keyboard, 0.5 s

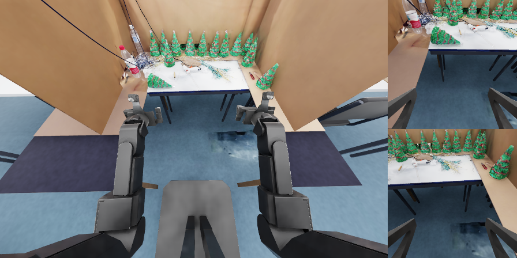R 256 386 335, 0 38 92, 100 1 0, 99. L -212 399 332, -2 40 91, 100 -2 4, 99. Base. Camera 589, 0 87 50, 100 0 0

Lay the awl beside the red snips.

B 25 -3 0.5
